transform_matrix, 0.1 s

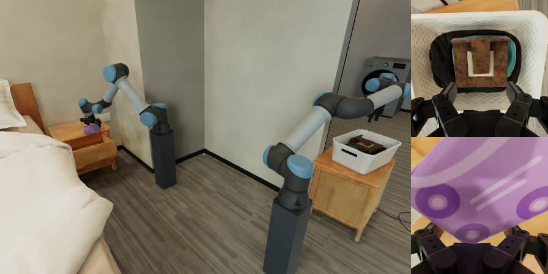R 356 -1154 499, -27 -26 -93, 69 -72 0, 85. L -835 666 768, 0 -1 -100, -98 22 -1, 72. Camera 977 1015 1338, -61 -67 -42, -74 67 0
right matrix: 0.668 0.694 -0.268 0.356 0.644 -0.720 -0.260 -1.154 -0.373 0.001 -0.928 0.499; gripper: 0.085
left matrix: -0.216 -0.976 0.004 -0.835 -0.976 0.216 -0.006 0.666 0.005 -0.006 -1.000 0.768; gripper: 0.072

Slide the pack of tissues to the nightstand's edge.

right matrix: 0.669 0.693 -0.269 0.357 0.642 -0.720 -0.261 -1.156 -0.375 0.002 -0.927 0.500
left matrix: -0.215 -0.977 0.004 -0.835 -0.977 0.215 -0.006 0.666 0.005 -0.005 -1.000 0.768
